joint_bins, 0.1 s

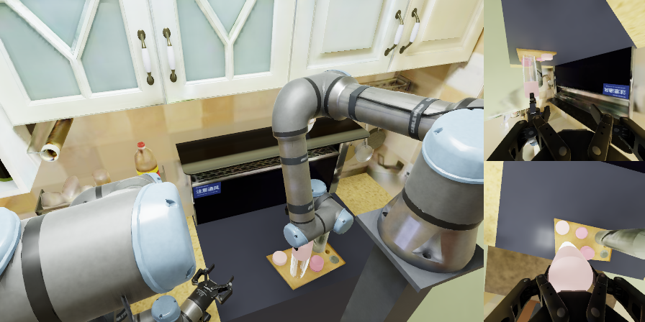R joints -78 -190 -101 21 90 -2, 396 -356 226, 0 0 -100, 24 -97 0, 77. L joints -85 -216 -71 -78 -33 5, 398 -21 203, 62 -79 -5, 79 61 2, 87. Camera -214 114 1203, 75 -26 -61, -32 -95 0

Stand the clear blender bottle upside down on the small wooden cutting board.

128 128 129 128 128 128 108 128 128 128 128 128 128 255
